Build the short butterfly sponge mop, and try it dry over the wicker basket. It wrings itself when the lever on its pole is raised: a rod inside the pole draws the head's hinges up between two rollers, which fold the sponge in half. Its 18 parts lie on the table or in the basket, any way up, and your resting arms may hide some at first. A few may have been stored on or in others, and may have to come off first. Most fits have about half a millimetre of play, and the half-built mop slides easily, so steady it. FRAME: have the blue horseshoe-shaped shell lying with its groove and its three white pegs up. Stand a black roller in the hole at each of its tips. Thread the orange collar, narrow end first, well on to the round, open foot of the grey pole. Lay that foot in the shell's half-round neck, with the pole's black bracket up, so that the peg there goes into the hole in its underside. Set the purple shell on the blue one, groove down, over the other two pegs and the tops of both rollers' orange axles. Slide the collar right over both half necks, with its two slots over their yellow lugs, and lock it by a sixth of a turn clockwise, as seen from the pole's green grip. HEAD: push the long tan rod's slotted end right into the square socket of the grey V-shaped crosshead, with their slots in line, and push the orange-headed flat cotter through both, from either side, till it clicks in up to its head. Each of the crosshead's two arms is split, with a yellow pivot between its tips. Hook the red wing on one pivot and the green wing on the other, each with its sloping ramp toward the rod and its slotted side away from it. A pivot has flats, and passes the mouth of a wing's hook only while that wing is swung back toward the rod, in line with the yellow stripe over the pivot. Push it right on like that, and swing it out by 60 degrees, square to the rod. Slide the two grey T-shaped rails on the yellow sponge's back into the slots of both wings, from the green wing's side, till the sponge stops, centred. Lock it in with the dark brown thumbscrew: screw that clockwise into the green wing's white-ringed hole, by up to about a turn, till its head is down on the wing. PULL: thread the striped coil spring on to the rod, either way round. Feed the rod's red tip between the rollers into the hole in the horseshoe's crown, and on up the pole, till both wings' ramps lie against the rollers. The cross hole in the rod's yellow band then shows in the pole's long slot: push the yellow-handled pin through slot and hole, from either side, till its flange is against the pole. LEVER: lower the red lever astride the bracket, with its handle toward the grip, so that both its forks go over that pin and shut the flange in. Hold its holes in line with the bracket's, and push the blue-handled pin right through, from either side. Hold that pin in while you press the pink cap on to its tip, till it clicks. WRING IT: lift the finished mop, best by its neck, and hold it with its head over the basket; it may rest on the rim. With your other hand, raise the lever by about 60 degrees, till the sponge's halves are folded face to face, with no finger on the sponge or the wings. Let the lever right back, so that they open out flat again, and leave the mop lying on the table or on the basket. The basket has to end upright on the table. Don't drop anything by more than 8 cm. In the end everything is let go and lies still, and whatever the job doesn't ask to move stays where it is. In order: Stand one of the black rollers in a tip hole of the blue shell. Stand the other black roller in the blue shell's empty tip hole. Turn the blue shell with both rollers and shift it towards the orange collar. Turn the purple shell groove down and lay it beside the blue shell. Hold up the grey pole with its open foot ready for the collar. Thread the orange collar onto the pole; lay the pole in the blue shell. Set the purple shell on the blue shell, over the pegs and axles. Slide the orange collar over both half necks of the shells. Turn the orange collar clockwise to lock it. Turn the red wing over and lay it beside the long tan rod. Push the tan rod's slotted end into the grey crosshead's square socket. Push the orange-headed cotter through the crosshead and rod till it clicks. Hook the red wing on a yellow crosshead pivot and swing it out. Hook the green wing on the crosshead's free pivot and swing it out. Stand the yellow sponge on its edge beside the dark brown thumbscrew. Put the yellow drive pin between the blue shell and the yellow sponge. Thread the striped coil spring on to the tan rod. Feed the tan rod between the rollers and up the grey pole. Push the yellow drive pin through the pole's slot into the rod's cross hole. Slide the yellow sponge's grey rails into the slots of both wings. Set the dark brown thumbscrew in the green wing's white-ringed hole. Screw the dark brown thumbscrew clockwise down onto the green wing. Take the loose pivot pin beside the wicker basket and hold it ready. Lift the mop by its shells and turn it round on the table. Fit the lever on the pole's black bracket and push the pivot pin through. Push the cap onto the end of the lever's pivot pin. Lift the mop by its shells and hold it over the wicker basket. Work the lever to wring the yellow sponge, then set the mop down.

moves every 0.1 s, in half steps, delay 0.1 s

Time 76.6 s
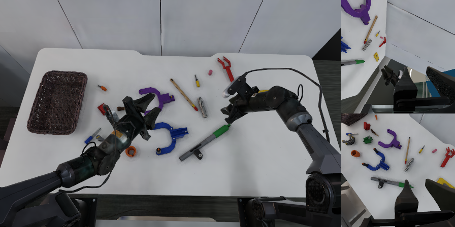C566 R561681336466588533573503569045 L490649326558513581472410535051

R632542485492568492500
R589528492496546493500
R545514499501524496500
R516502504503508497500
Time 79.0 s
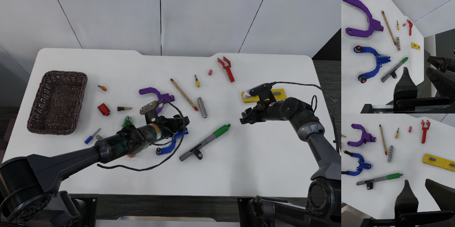C566 R578686333480591537590502543045 L514679319559566546573432504051

L554576484514562561500
L552576485514562561500
L552576487515564560500
L550574487517566560500
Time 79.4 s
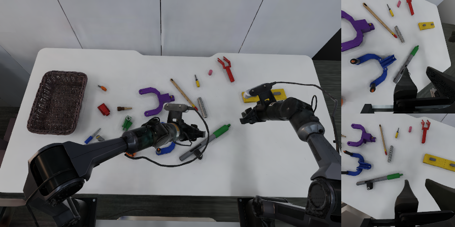C566 R578686333480591537590502543045 L525693315546583530587464467051

L548574488517566558500
L546574488516568556500
L546576488516568556500
L546576488518568555500
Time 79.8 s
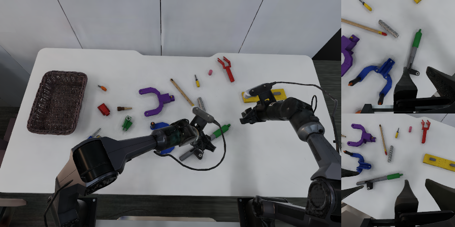C566 R578686333480591537590502543045 L534705312529593523574493433051

L527552493512546538500
L508528498507524521500
L497510505502506508500
L496502509
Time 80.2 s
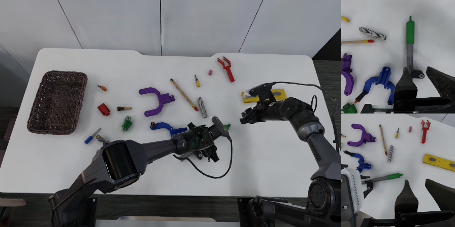C566 R578686333480591537590502543045 L537712310520596522558507419051

L498502509
L498504509
L498504509
L497502505
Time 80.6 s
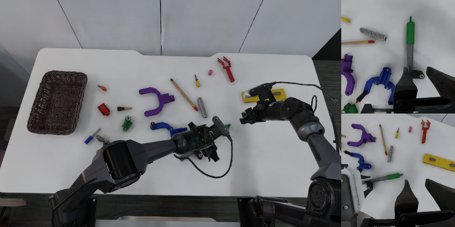C566 R578686333480591537590502543045 L538712310519596522558507419051

L497502503
hold
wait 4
L501522506502500501500
L502538510
